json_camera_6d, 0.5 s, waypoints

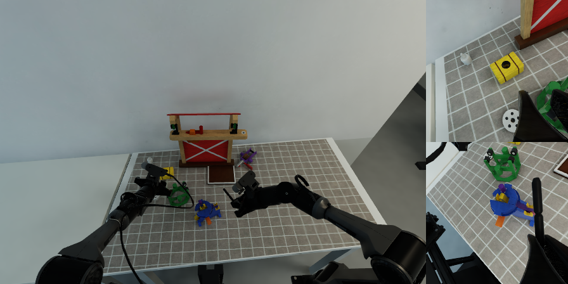R 79 214 762, -59 31 74, 64 -38 67, 7. L -215 158 883, 10 -10 99, 93 35 -6, 28. Camera 889, 0 -67 -75
{"right": {"position": [0.079, 0.214, 0.762], "rotation": [-0.494, -0.869, -0.029, 0.637, -0.384, 0.668], "gripper": 0.007}, "left": {"position": [-0.215, 0.158, 0.883], "rotation": [0.341, -0.931, -0.133, 0.935, 0.351, -0.058], "gripper": 0.028}}

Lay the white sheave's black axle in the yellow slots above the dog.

{"right": {"position": [0.079, 0.214, 0.762], "rotation": [-0.494, -0.869, -0.028, 0.637, -0.384, 0.668], "gripper": 0.000}, "left": {"position": [-0.260, 0.207, 0.901], "rotation": [-0.272, -0.954, 0.123, 0.961, -0.275, -0.015], "gripper": 0.035}}
